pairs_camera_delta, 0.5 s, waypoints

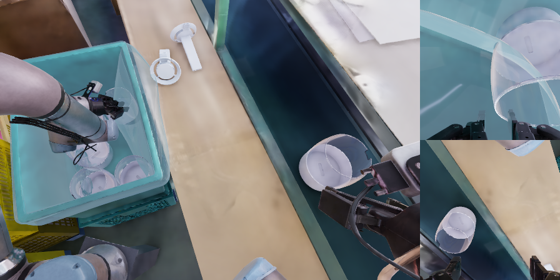R 221 89 332, 6 -6 100, -98 -20 4, 87. L -382 -148 969, 53 -14 84, -66 -69 31, 32. Camera 740, 6 -41 -91

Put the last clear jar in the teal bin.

R: grip=+1 | L: position x=+38 y=-72 z=-186 rotation rx=+0.7 ry=-2.2 rz=+0.7 grip=-1
